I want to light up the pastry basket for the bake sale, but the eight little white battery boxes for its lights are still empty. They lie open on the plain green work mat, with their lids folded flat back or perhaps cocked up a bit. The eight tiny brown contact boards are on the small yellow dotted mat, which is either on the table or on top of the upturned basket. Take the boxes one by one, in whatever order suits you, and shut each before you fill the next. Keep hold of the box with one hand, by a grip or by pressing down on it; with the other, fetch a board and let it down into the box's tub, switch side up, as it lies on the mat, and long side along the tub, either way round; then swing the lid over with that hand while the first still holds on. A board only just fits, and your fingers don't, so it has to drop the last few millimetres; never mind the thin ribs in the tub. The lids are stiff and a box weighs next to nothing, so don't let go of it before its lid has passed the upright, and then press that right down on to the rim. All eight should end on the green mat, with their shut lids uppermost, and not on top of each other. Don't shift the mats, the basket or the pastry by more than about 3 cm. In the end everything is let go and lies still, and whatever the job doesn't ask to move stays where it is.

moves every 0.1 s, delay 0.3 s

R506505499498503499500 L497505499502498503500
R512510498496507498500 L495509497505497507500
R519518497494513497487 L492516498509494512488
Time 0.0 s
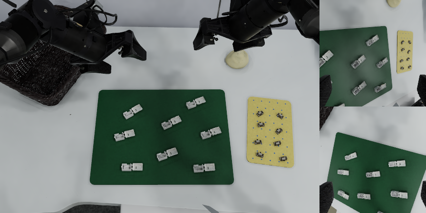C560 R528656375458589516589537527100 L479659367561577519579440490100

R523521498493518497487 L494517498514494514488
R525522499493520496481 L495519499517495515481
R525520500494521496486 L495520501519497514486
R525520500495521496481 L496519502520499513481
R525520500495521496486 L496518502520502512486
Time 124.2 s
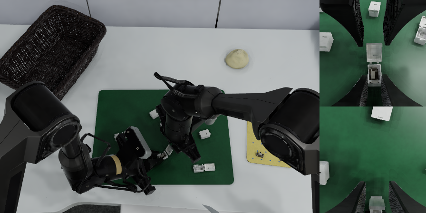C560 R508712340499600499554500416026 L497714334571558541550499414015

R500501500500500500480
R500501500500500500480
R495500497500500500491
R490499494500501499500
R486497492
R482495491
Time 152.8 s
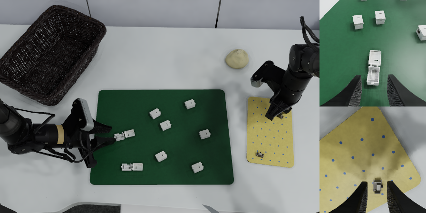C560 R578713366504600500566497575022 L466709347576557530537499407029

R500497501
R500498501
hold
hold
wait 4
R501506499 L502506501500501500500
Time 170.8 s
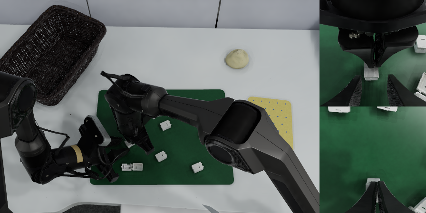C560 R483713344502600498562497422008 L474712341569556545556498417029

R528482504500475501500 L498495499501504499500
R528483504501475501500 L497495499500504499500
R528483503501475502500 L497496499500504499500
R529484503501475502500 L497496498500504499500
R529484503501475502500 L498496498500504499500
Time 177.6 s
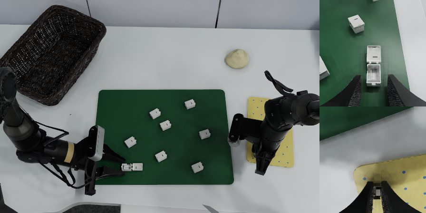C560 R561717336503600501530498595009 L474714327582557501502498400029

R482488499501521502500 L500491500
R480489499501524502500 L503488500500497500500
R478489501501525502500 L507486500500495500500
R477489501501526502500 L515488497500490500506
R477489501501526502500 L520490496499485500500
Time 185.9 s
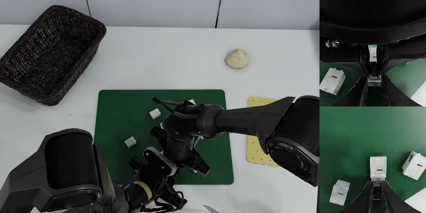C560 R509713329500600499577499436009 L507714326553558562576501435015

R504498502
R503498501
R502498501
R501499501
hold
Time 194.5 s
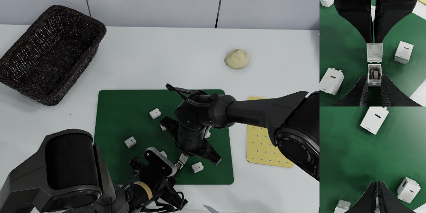C560 R516712335501600501577500436003 L507714326553558562576500434015

R488498486
R491498490
R493502493
R494505495
R496505496
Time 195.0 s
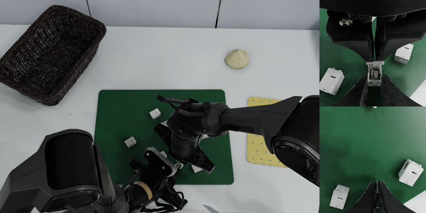C560 R512712331500600501577500436003 L507714326553558562576501434015

R497503497
R498503497
R498503497
R498503497
R498503497
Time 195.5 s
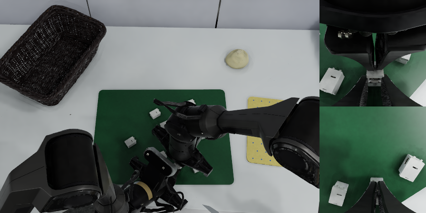C560 R511712330501600501577500436003 L507714326553558562576501434015

R497505497 L500500501500500500515
R497506497 L500500501500500500515
R499508497 L499498499500500499509
R500506498 L497496497
R501506498 L496495496
R501506498 L497493495
R501506498 L499494497
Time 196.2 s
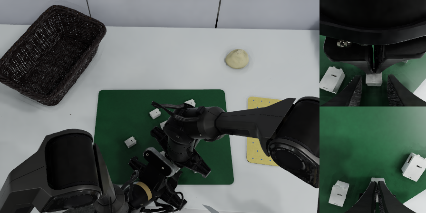C560 R510714329500600502577501436003 L506715326553558562575501434029

R501506498 L500496498
R501506498 L501497499
R501506498 L502497499
R501505498 L502497500
R501506498 L502497500
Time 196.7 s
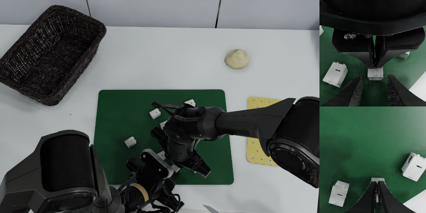C560 R510714329500600502577501436003 L505714325553558562575501434029

R501506498 L501498500
R501505498
R501505498
R501506498
R501506498
R501506498
R501505498
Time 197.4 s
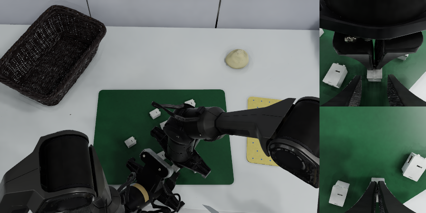C560 R510714329500600502577501436003 L505713325553557562576500435029

R501499498 L494492497501500502500
R501493498 L488485495502500503500
R503488500 L481478493503500506520
R504484502 L476476492503499509520
R511476506500501501500 L473474492502499509510
R516469511 L473474492502499509500
R522465514500501502511 L473475492500499507500
R527465512499501500511 L474475491499500506500
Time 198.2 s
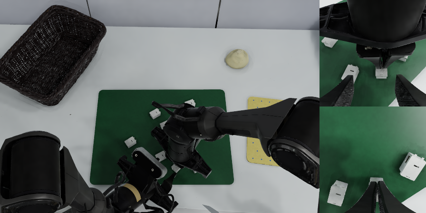C560 R511713329501600501577500436003 L500703323551556565576505435048

R528465510499500499519 L474475491497500503500
R528465509498500499514 L475475491496501502500
R528465510499500500518 L475475491496502499500
R527464511499500500513 L476474490496503498500
R524465510500500501519 L479477490496503496500
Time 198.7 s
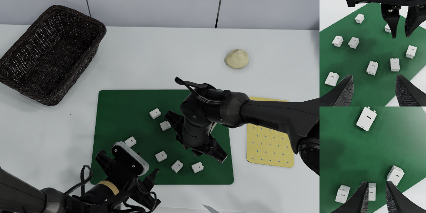C560 R518703334500600502576501435020 L491691321547558567577510437048

R522467509501500502513 L482479491497503494500
R514476506501500502506 L489489494498503496500
R507484503 L496496496499503499500
R502489502 L500501497
R501490501 L501502497
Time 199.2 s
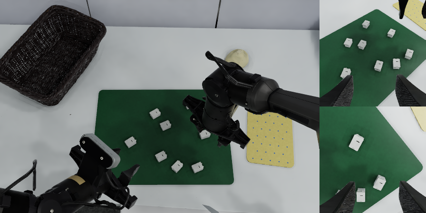C560 R528692338501600501576499435049 L481678318552556564577502436048

R500490501 L502502498
R500490501 L502502498
R501491501 L501502498
R501494501 L501501499
R501497500
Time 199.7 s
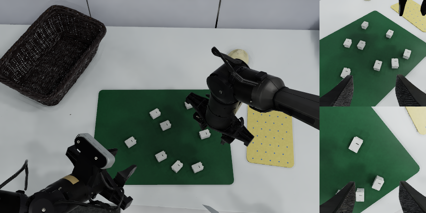C560 R530690338501600501576500436049 L479677317554556563576500435048

hold
hold
hold
hold
hold
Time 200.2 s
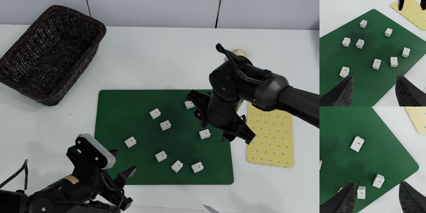C560 R530688338500600501576501435049 L480678317554557562575500434048

hold
hold
hold
hold
hold
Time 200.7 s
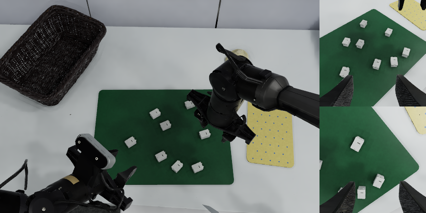C560 R530688338500600501576501435049 L480678317554557562575500434048

hold
hold
hold
hold
hold
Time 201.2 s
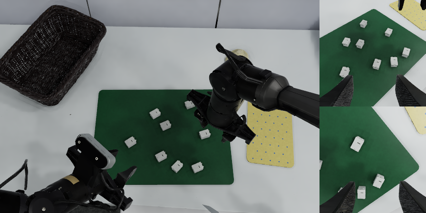C560 R530688338500600501576501435049 L480678317554557562575500434048

done
